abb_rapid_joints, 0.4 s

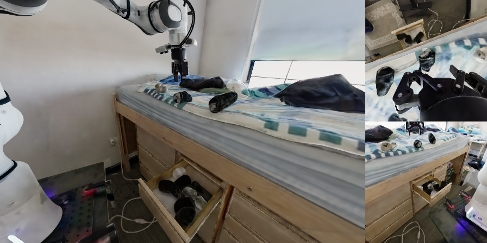R joints -2 11 19 -85 -6 100 23, 618 162 49, 8 -1 -100, 12 99 0, 88. Camera 253 -428 120, 52 76 -39, 84 -54 6
MoveAbsJ [-1.8,11.3,19.3,-84.6,-5.6,99.9,23.1], vmax, fine, tool0;
g_MoveTo 87.6;

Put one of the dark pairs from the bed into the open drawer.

MoveAbsJ [-3.0,10.9,18.6,-84.5,-4.8,98.4,21.3], vmax, fine, tool0;
